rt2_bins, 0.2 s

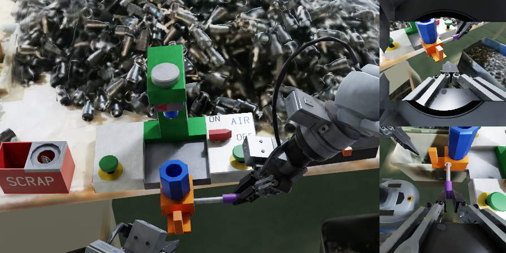R 561 -73 45, 2 66 -75, 100 -3 0, 16. L 475 39 55, 70 -47 -54, -56 -83 0, 0. Camera -4 -1 850, 68 0 -73, -8 -99 -7

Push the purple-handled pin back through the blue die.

0 129 140 128 128 128 128 255 128 128 128 128 128 128 255
